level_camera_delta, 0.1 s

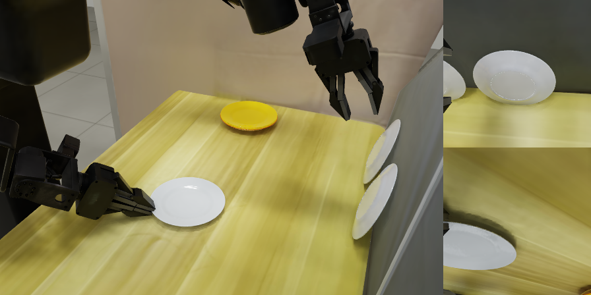R -140 504 575, 78 57 26, 54 -82 18, 3. L 229 314 604, 40 91 -14, -85 42 32, 39. Camera 524, 0 55 84, 100 0 0

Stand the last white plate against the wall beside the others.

R500497500500500500497 L500500500500500500501
